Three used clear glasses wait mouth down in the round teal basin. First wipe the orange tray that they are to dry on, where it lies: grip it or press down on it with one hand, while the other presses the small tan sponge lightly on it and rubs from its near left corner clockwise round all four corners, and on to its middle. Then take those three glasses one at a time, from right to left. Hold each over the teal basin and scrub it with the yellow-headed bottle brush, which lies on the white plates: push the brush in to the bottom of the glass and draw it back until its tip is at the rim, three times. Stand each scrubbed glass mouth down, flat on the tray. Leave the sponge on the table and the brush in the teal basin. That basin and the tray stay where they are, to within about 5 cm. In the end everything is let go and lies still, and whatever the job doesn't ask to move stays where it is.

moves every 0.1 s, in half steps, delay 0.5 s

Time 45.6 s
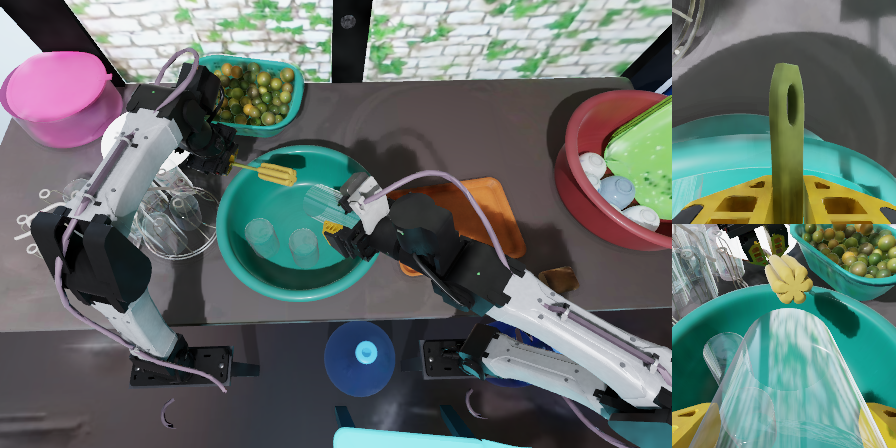C567 R499639315431542559564499577059 L441667356510597522536475590010

R500460493508500512490 L518454498513504494492
R500460493508500512490 L516454499514504496492
R499466496507500510490 L516454499514504496492
R499474498504500507490 L513458498512502497492
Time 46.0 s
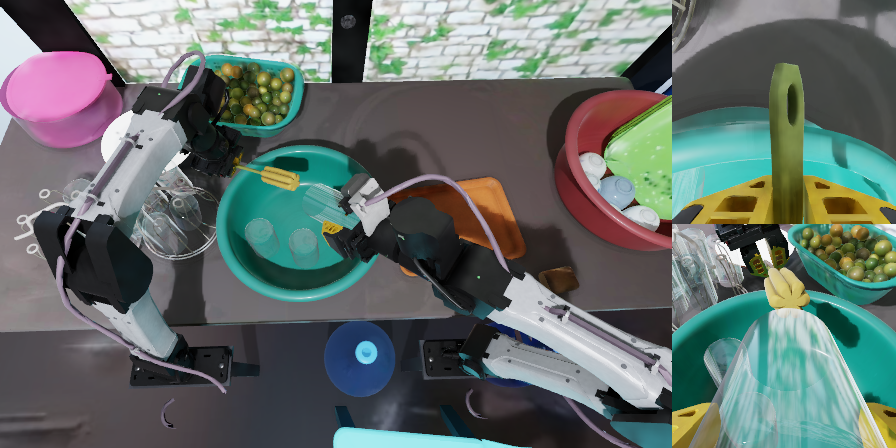C567 R499639315431540560565499576059 L443667355511597522539476589010

R499486498 L508470502509502496492
R497490499 L505484504
R498490501 L502492506
R498490501 L501494504
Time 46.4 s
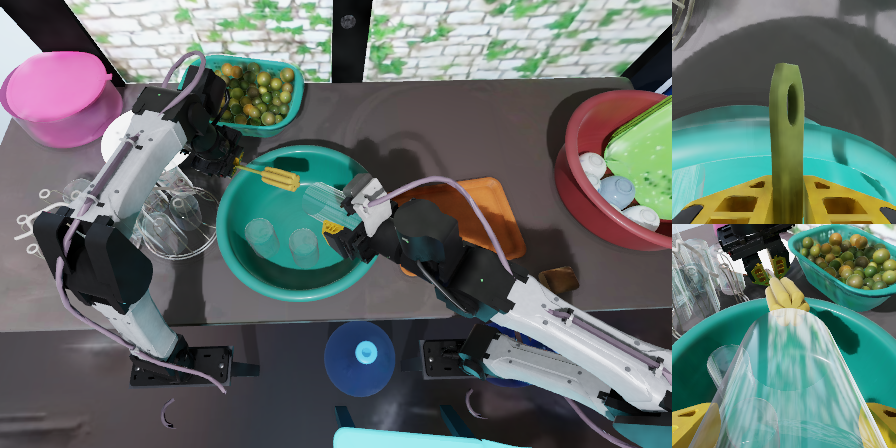C567 R499636314430536561566500576059 L443666355512597522540475588010

R500490500 L501494504
R500490500
R498490501
R500490500
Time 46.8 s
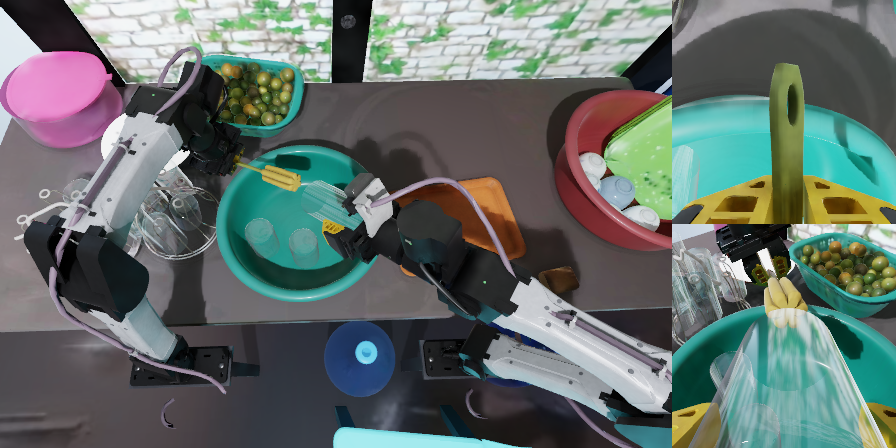C567 R499635314429535561566500576059 L445663355513596526540471587010

R500494500
hold
hold
hold
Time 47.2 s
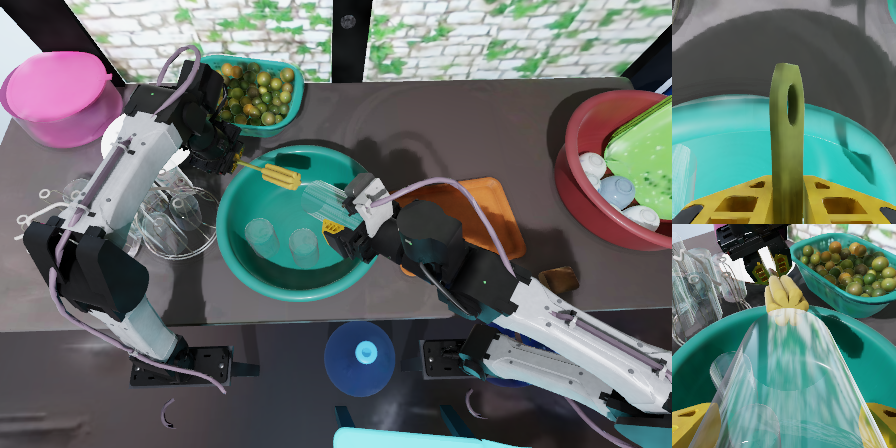C567 R499635314429535561566500576059 L445662355514595527540470586010

L526504493498506501492
L550504485498512501492
L572504475498520501492
L577506469498522501492
L570484457498510501492
L562464445497498499492
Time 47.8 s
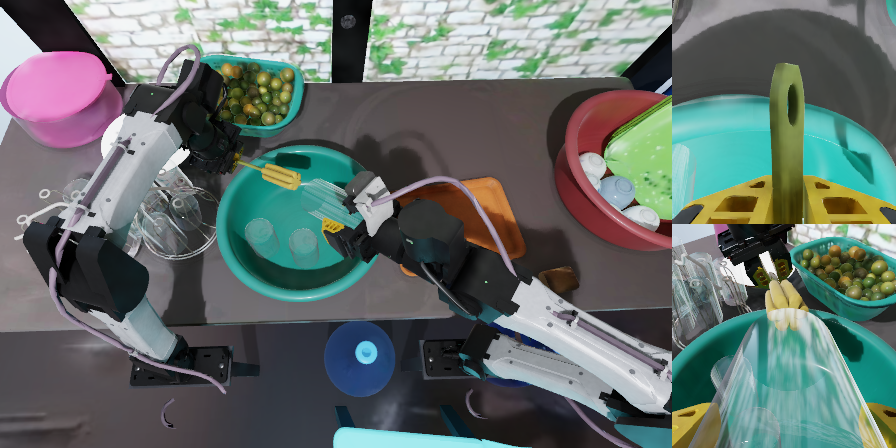C567 R499634314429534562566500576059 L445662355514595527540469586010

L557454441498492501492
L552448447503488501492
L542458458504488502492
L535468465504488502492
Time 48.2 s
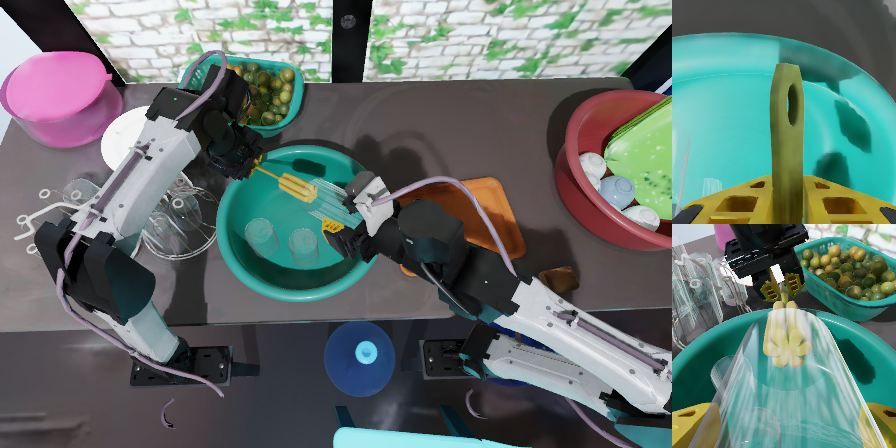C567 R499634314429534562566500576059 L457661351517595526550469581010

L530474469502488503492
L518480476502490503492
L508486487502490503492
R498504501 L482508509501492502492
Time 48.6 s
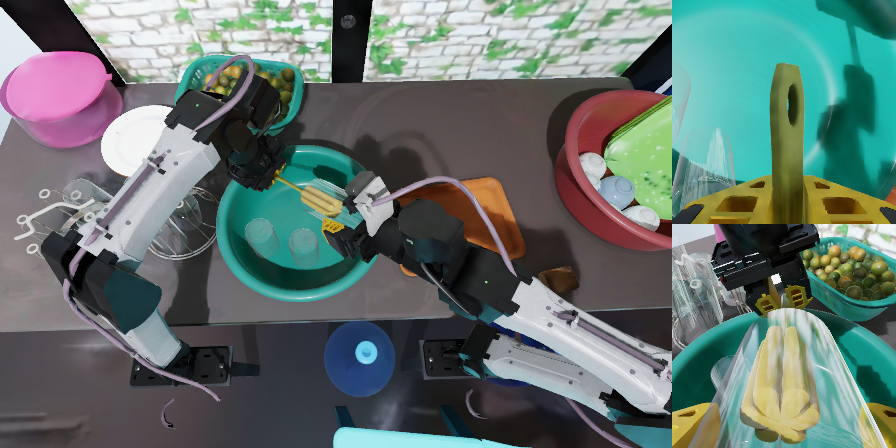C567 R499634314429534562566500576059 L469655341518596523552470580009

R497506502 L462522530500494500492
R497506502 L463526527
R497506502 L445538529495496503492
R498506501 L441544534495500503492
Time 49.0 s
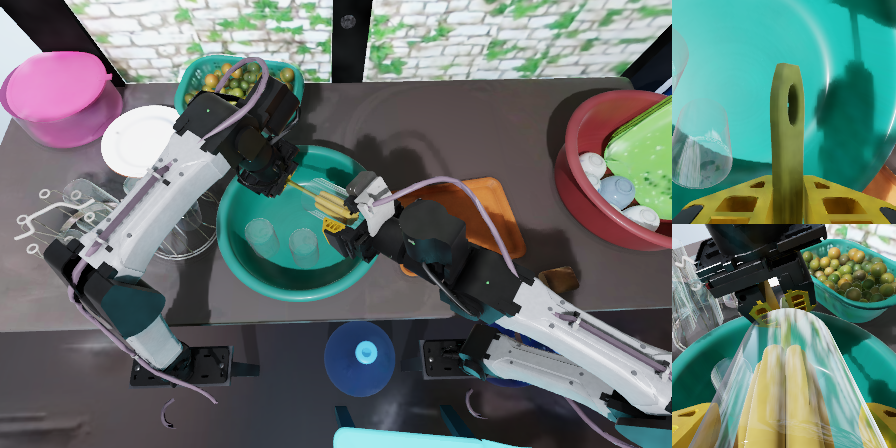C567 R499633314429533562566500575059 L474650337517595525551470581009

L431550540495500503492
L443542530493502504492
L446546528493504504492
L444554534493504504492
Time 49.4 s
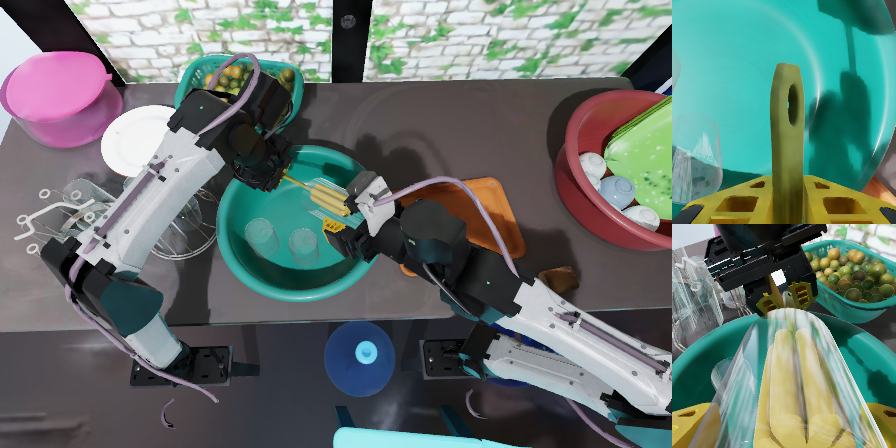C567 R499633314429533562566500575059 L471651341518595527548467581009

L449556531491502504492
L462552518489500505492
L479550509489502505492
L509534485488502503492
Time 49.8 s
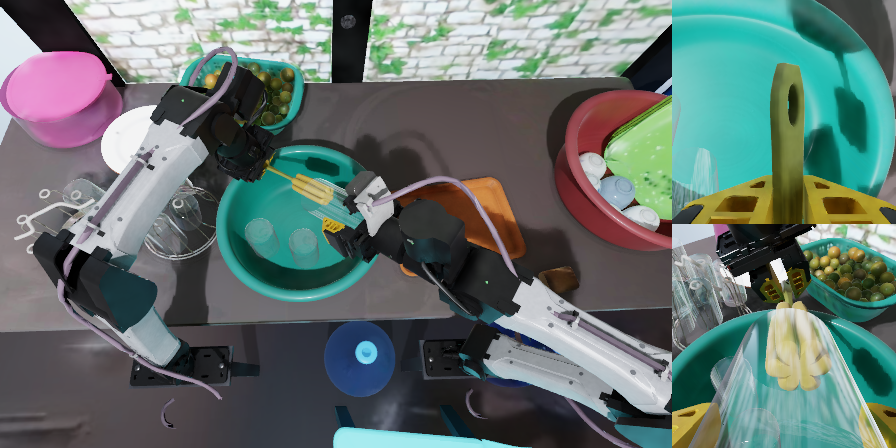C567 R499634314429534562566500575059 L462655348517594529547466582009

L529522464486500504492
L533518459486498504492
L546504453491496504492
L548488452494494502492
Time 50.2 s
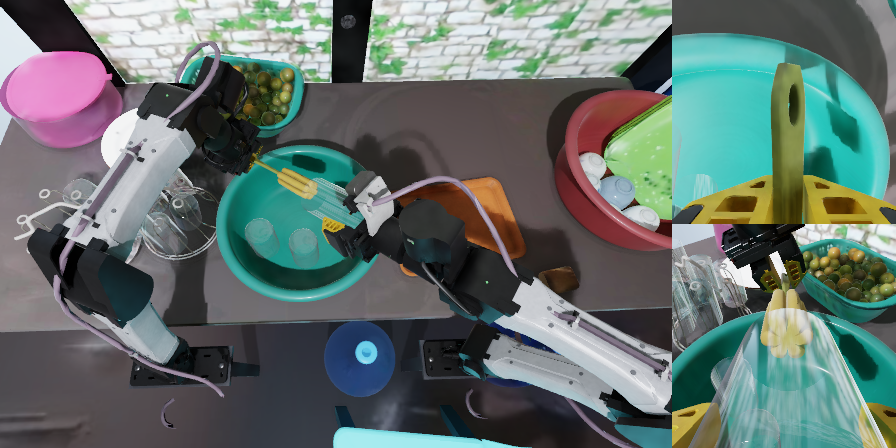C567 R499633314429533562566500575059 L456656353518594531548465580009

L550476448497492502492
L536472464501490502492
L535468465504490502492
L536464460502490503492
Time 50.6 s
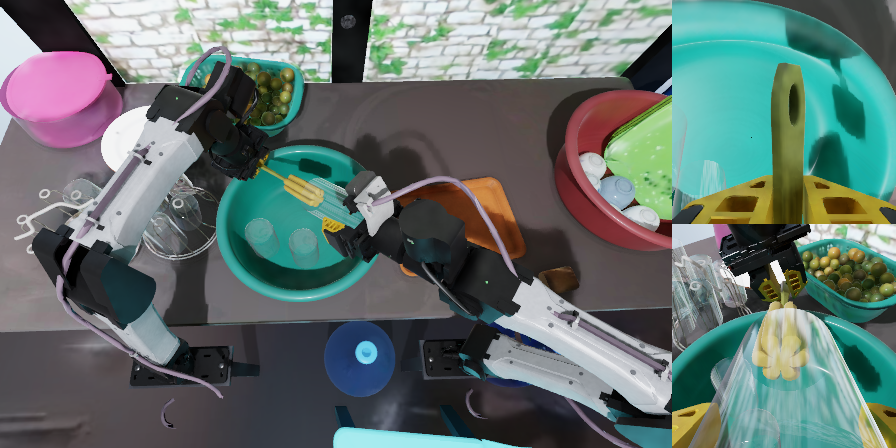C567 R499633314429533562566500575059 L461657348518595526551468580009

L527472468502490503492
L514482484504490502492
L505494492501490502492
L484508508500494500492
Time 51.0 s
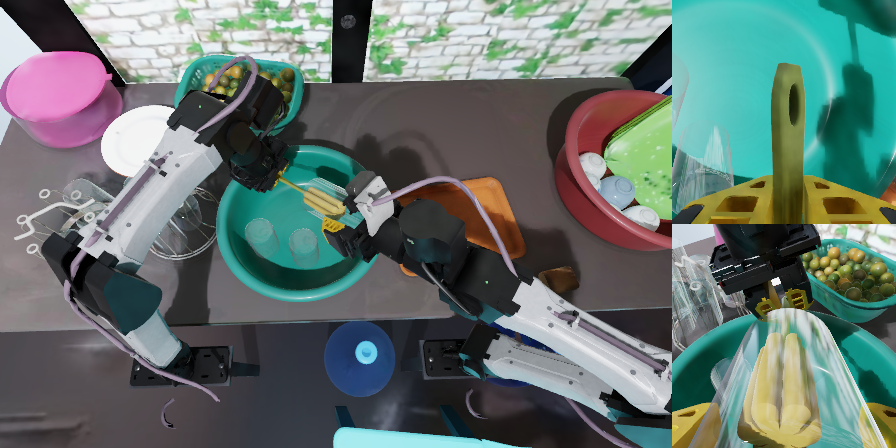C567 R499633314429533562566500575059 L470654341519595523552470580009

L464520528
L464524526
L446536528495496503492
L442542533
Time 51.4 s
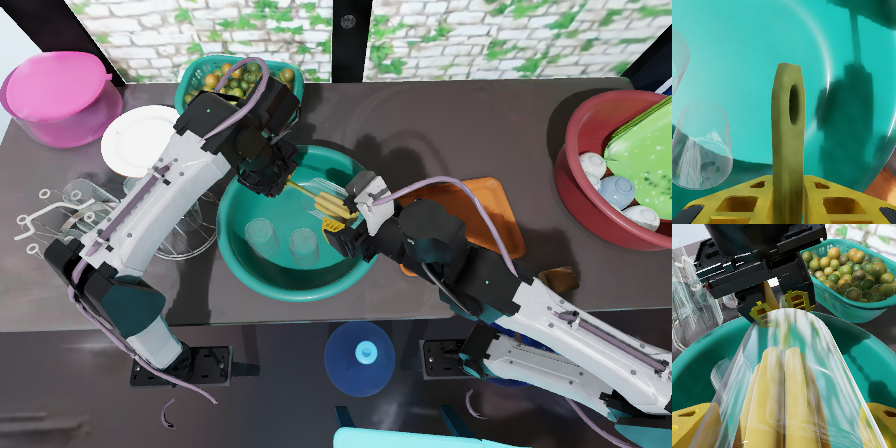C567 R499633314429533562566500575059 L474651337517595525551470581009

L431548540
L441542531495502503492
L445548529493504504492
L444554534493504504492
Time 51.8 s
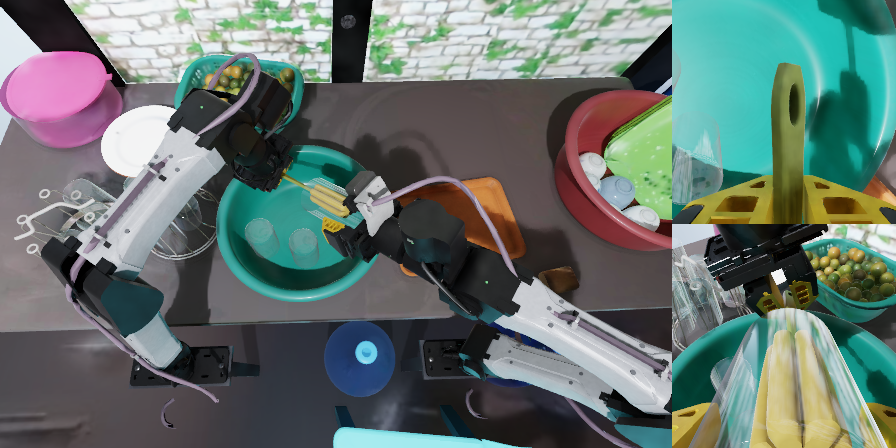C567 R499634314429534562566500575059 L471652341518595527548468581009

L449554528492502505492
L463552517489502505492
L478550507488502503492
L508536483488502503492
